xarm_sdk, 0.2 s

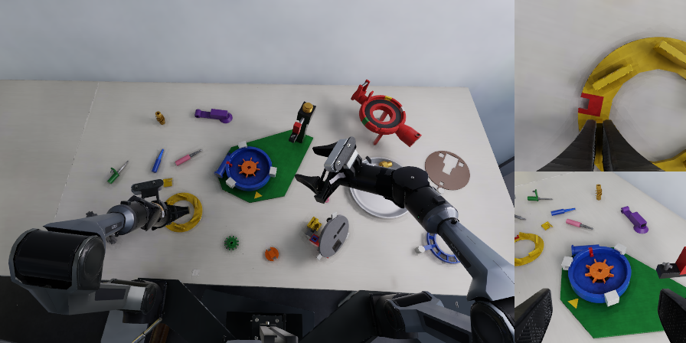R 303 -82 233, 43 75 -50, 87 -50 -1, 79. L 219 305 23, 24 7 -97, 25 -97 -1, 4. Camera -17 24 871, 42 2 -91, 5 -100 0
right.set_servo_cartesian([303.3, -82.1, 233.5, -179.4, -60.2, 59.6])
right.set_gripper_position(675)
left.set_servo_cartesian([219.5, 304.8, 22.7, -179.5, -14.4, 14.1])
left.set_gripper_position(37)

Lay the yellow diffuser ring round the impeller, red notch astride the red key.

right.set_servo_cartesian([303.3, -81.8, 233.2, -179.4, -60.2, 59.6])
right.set_gripper_position(677)
left.set_servo_cartesian([214.0, 305.6, 42.0, -178.7, -12.9, 14.0])
left.set_gripper_position(0)
